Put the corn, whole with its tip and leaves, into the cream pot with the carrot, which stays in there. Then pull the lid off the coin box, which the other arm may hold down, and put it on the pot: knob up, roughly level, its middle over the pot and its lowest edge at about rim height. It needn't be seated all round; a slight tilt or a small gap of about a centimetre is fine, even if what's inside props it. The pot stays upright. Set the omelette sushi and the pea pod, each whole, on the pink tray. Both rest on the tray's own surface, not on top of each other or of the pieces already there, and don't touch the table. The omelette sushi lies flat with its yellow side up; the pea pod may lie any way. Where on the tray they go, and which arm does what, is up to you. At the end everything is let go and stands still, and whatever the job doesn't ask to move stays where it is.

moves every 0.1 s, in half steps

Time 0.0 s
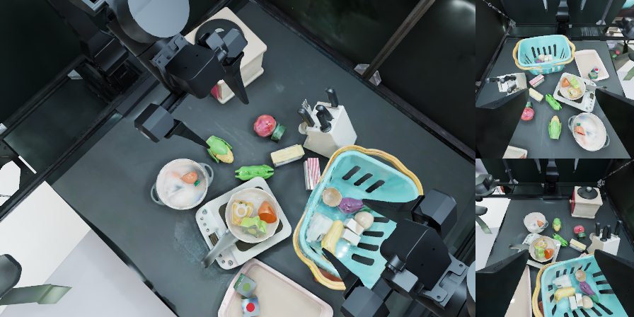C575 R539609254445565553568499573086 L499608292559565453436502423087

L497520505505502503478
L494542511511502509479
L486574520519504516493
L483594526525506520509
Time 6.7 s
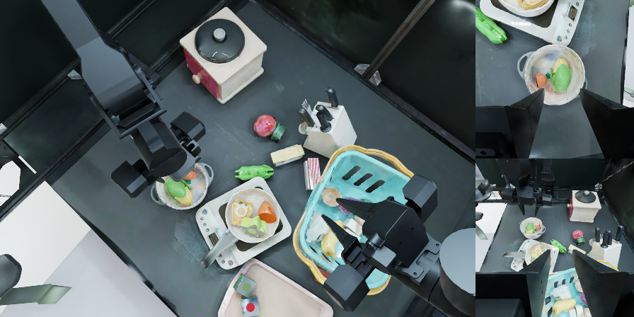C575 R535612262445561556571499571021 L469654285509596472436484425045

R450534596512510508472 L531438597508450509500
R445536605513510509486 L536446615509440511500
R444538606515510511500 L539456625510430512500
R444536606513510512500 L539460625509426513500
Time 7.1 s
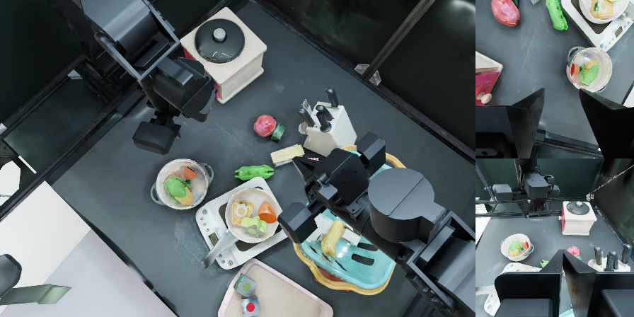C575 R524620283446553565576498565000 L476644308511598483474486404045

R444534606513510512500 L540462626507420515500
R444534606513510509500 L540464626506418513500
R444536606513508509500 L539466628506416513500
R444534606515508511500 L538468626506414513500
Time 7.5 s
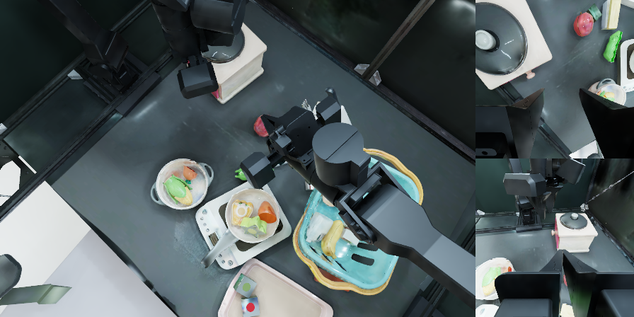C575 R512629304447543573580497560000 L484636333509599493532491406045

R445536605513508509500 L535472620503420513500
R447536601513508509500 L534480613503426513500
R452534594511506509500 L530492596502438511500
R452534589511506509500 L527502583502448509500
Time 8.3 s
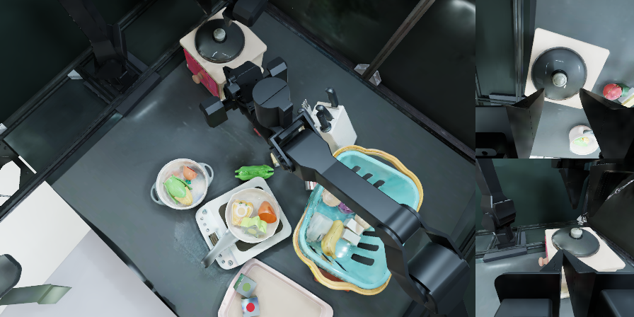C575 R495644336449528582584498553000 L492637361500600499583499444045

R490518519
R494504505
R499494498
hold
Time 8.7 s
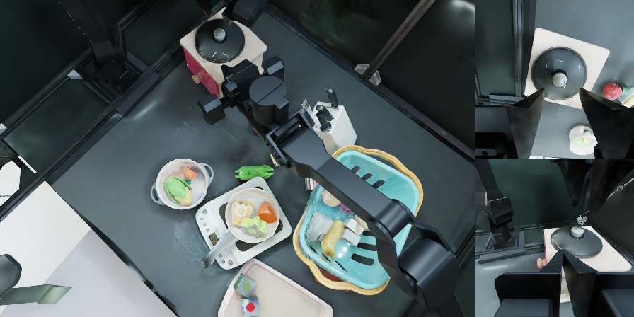C575 R494646337449527582585498553000 L492637361500600499583499444045

hold
hold
hold
R497516505 L501520502
R494534511 L501540502
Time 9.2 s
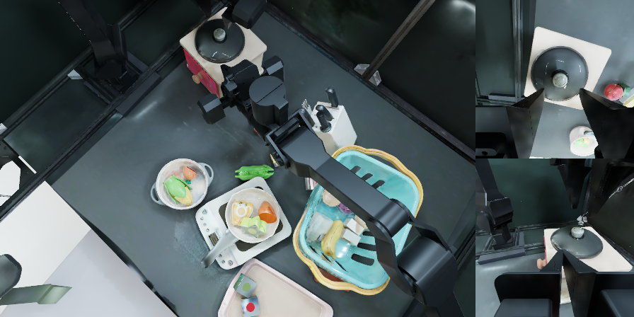C575 R494647338449527582585498553000 L492639361500600499583500444045

R492546515 L498552501
R493544514 L500552500500498500500
R496530511 L500542500
R497522508 L500528500
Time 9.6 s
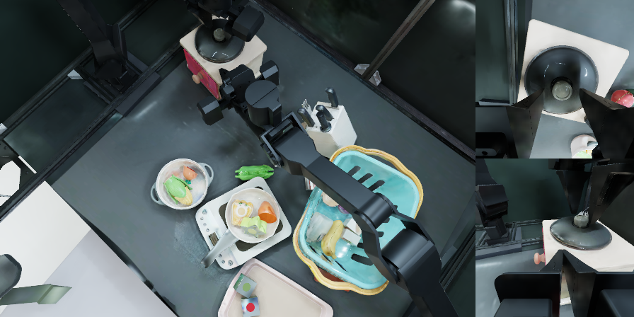C575 R493654340449527582585498553000 L492648361500600499583500445045

R497512503 L500514500500498500460
R500508500 L500506500500500500460
R500510500 L500502500500500500470
R500508500 L501502502500500500478
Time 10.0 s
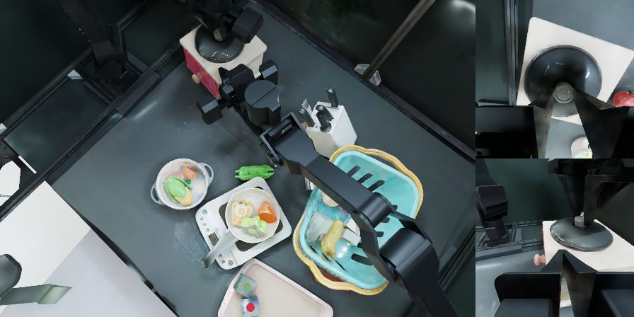C575 R493654341449526582585498553000 L491649361499600499584500445022

R500508500 L500502500500500500479
R500510500 L500502500500500500479
R500506500
R502506499
R502506499
R500506500
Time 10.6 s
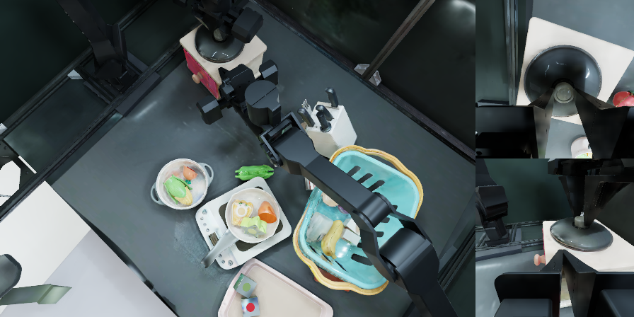C575 R493654341449526582585498553000 L491649361500600499584500445022

R500504500
hold
R500504500
R500504500
L501496502
L500490500
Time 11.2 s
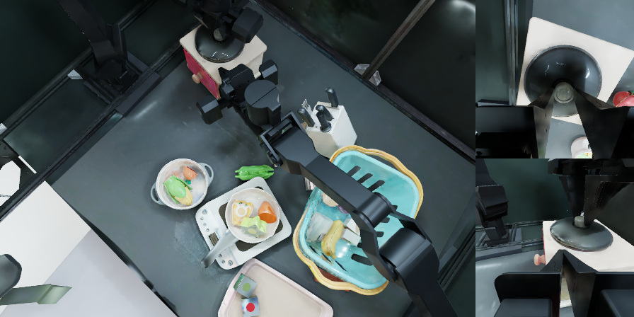C575 R492654341449526582585498553000 L491649361499600499584500445022

L502486499
L503484500
R502506499 L503480500
R502506499 L501478502
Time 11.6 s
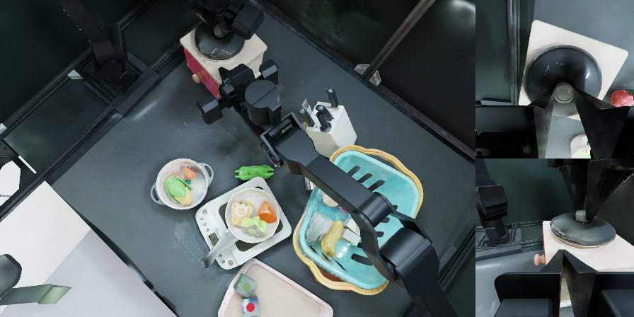C575 R493654341449526582585498553000 L492646361500600499584500445022

L502478499
R499504498 L500478500
R499504498 L500486500
L500494500
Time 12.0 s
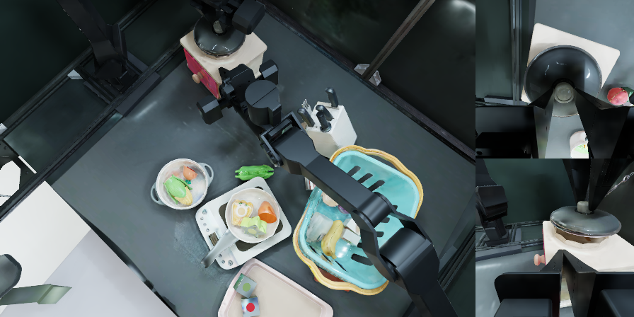C575 R493654341449526582585498553000 L492643361500600499584500445022

hold
hold
R502484493 L500476500
R505466485 L497454500
R520456483 L485446492497502497490
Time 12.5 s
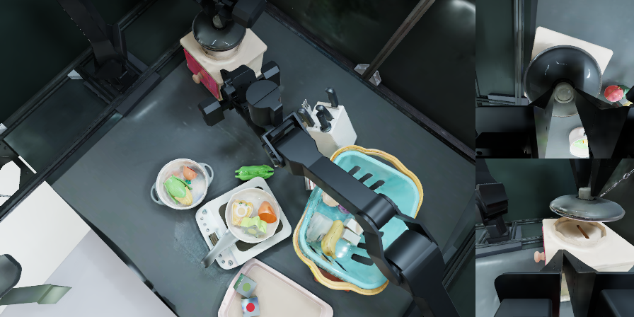C575 R494653339450529581585498553000 L491637361500600499584499445022

R528446481500500497500 L472454482498502494490
R548438469499496490500 L447470464495508488490
R561432461497494484500 L426482448495516485490
R564438442493492482500 L412496425494534484490
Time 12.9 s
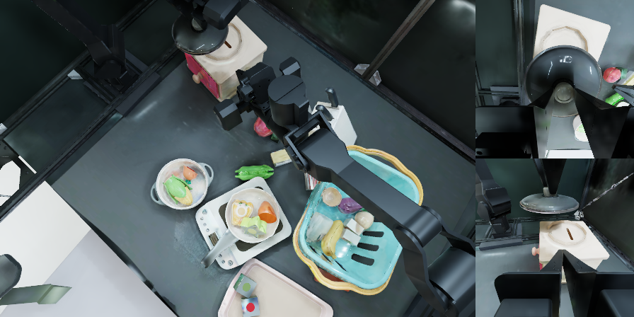C575 R504643332450535579583493556000 L480631353508600496578491438022

R559442428490490482500 L410502411496548483490
R550458414488490486500 L421498399497566484490
R545468408485492489500 L435492395498576486490
R538476394482494492500 L453480387498584489490
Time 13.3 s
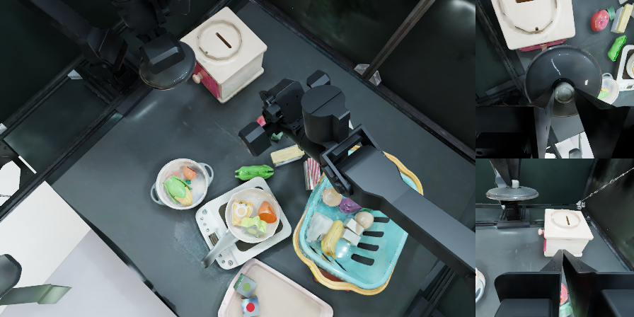C575 R515636315450548572578490561000 L465630332514598487540483410022

R533476379481494493500 L463472384501584492490
R532476372481494493500 L477476382505574496490
R533476373481492493500 L486488383508562501490
R536476374482492492500 L500512384512544505490
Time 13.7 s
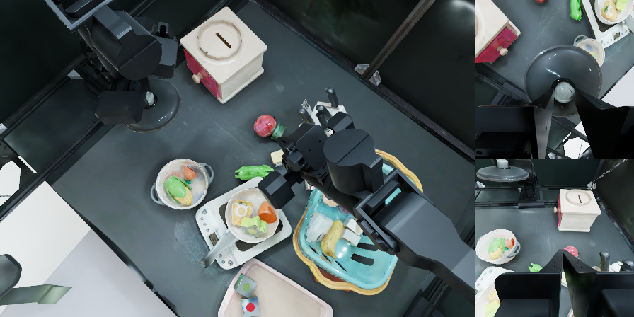C575 R522633290450562561575495566000 L462627309508599485492486401022

R539474374482492492500 L511528385515532508490
R543472376482490492500 L525556394515518508490
R544468377484488490500 L533572403514510507490
R547468383485488489500 L535584425512504505490
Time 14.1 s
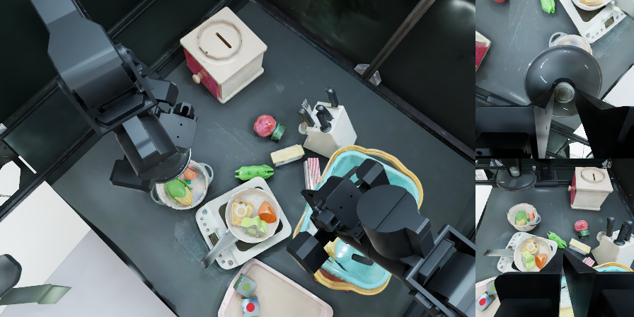C575 R531628265452573549570498572000 L467639289501600495480496402022

R547466386487488491500 L534586436510502505490
R544470401488488492500 L526584457507500505490
R539472414489488494500 L519576470
R532476430492490494500 L511564485
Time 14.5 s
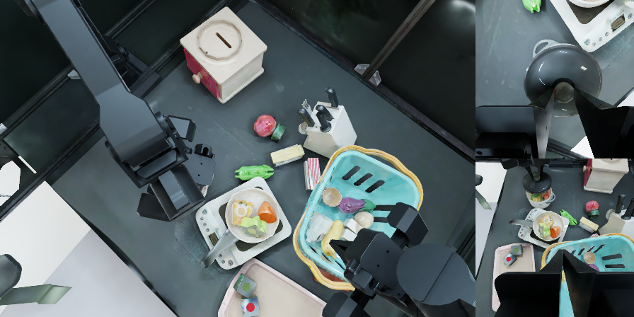C575 R540623245454580538564500577000 L471655281499600499480499402022

R526476441493490495500 L506554492
R512484468497494500500 L502536496
R504490489 L500524500
R500492500 L500510500
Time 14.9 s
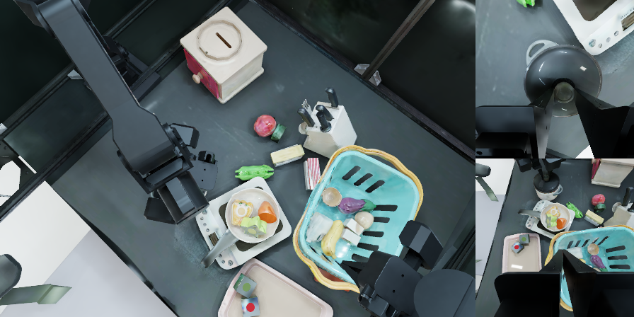C575 R543622239454582534561501579000 L472662280499600499480499402022

R500492500 L500504500
R500492500
R498492501
R498494501
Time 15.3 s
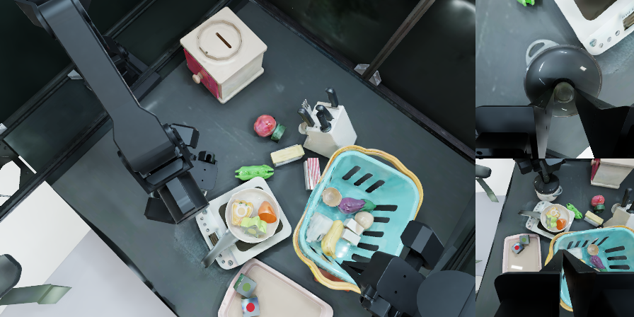C575 R543621239454582534561501579000 L472662281499600499480499402022

hold
hold
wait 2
L499500498500500500519
L500504500501500502519
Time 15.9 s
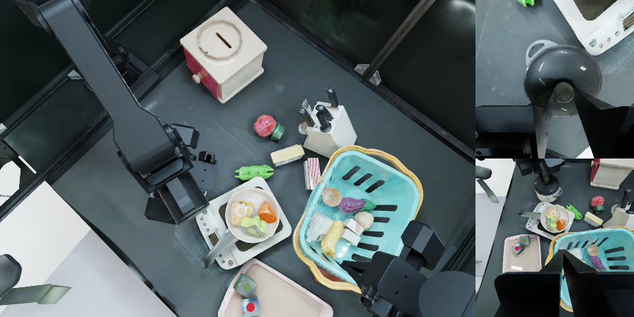C575 R542621240453581534561501579000 L472662280499600499480499402032

L500502500501500502518
L500498500
L498472501
L498448501
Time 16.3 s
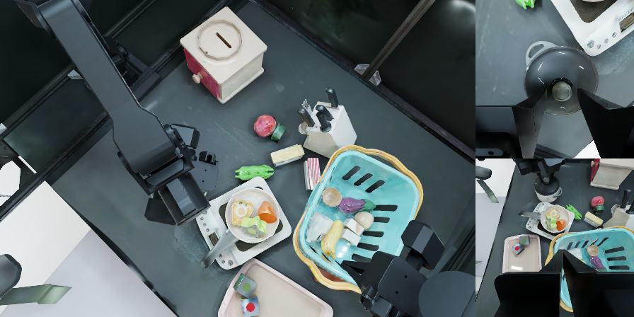C575 R542621240453581534561501579000 L472659280499600500480499402040

L507442502499512498500
L515448505499524498500
L532466512498550501539
L543482516497568503539
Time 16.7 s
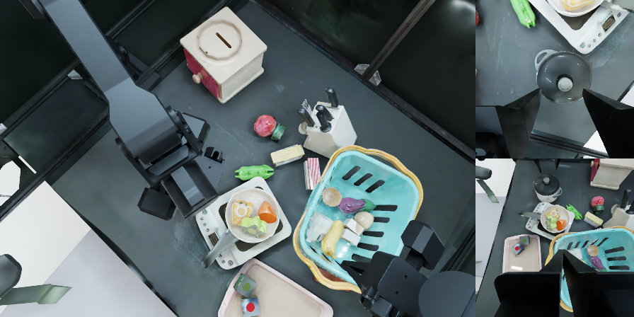C575 R542621240453581534561501579000 L476650282497600499458498409065

L553500518496580501525
L555510518494584500500
L554514517493584498500
L554516517490582498500
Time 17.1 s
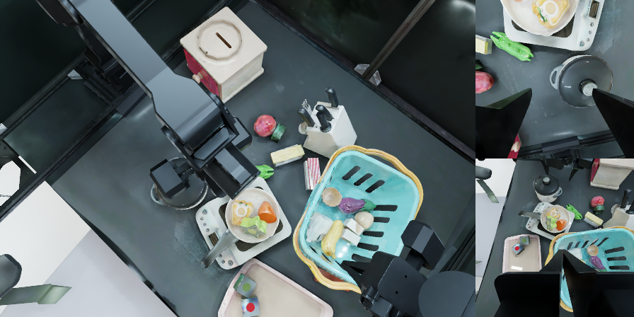C575 R542621240453581534561501579000 L487652285495600496415493447080

L554516517490584498500
L555518518490586495500
L555520518489590494500
L557520517489590491500
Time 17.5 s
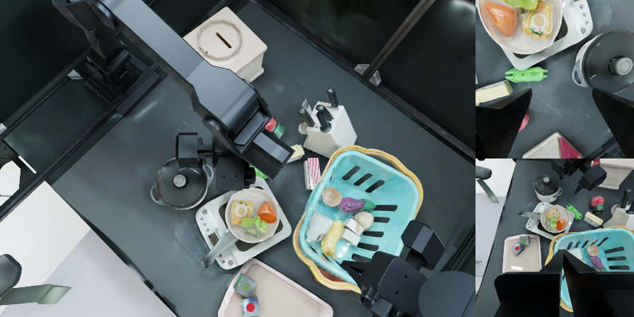C575 R542621240453581534561501579000 L498656288493599491400493505080

L557520517488590489500
L558520518488590489500
L551522514489582491500
L549524511491574489500
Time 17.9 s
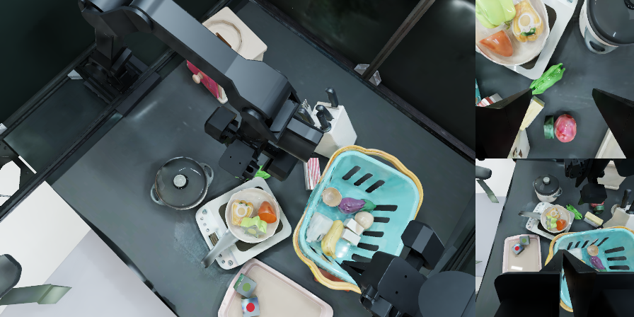C575 R542621240453581534561501579000 L509661291492599486421502561080

L526516506495540494500
L510506502497512497500
hold
hold
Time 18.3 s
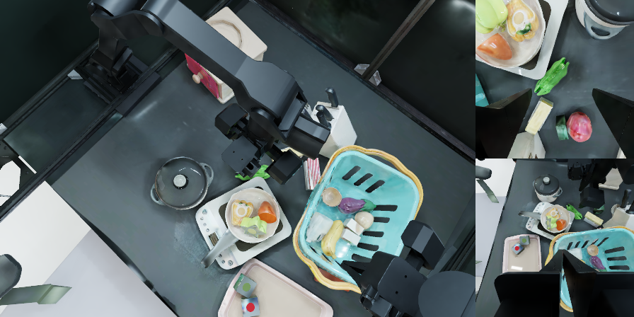C575 R542621240453581534561501579000 L511662291492599485428505569080

hold
hold
L518518500496524498500
L536538498493550495500
L536550496496542498500
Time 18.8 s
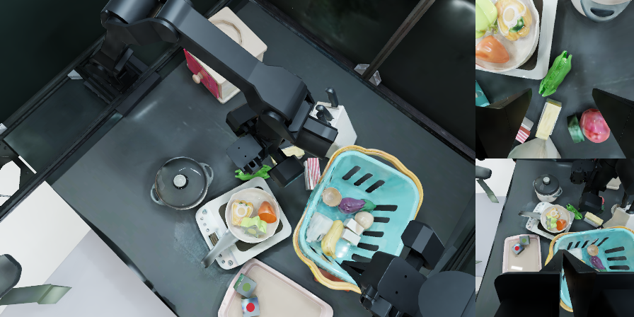C575 R542621240453581534561501579000 L515667291490598484444508582080

L528550492500520500500
L512552490
L503552492
L498542494
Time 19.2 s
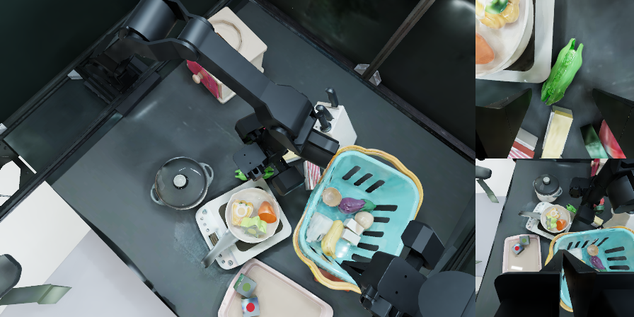C575 R542621240453581534561501579000 L517677289489598484448508585080

L497530497
L499516498500500500460
L499508498500500500460
L498504501500500500460
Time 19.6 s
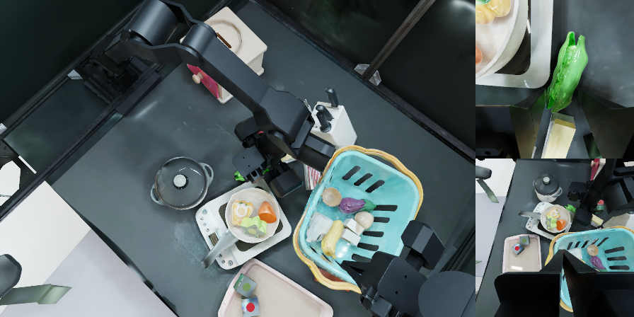C575 R542621240453581534561501579000 L517680289489598484448508585038

L498502501500500500460
L498500501500500500467
L498500501501500502470
L500502500501500502470
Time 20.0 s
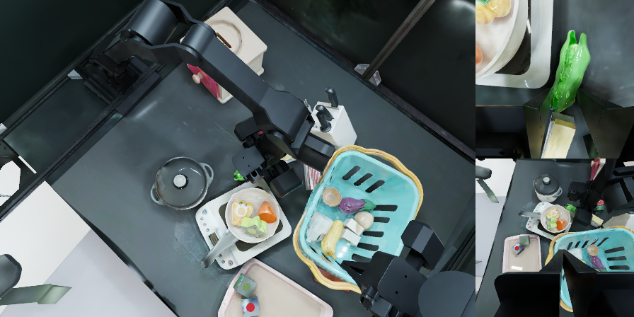C575 R542621240453581534561501579000 L517680289489598484448508585031

L500500500500500500470
hold
hold
hold
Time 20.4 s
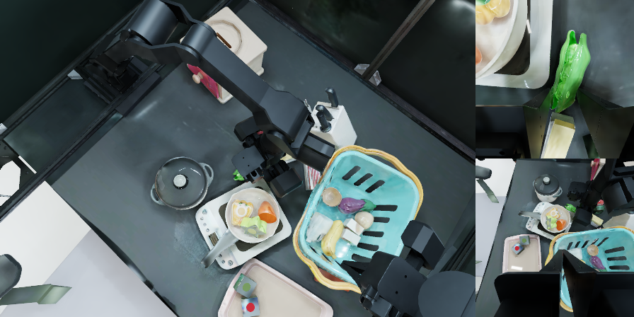C575 R542621240453581534561501579000 L517680289489598484448508585031

hold
L498486513
L495472525
L489456539500492500490
L483446544502484499490
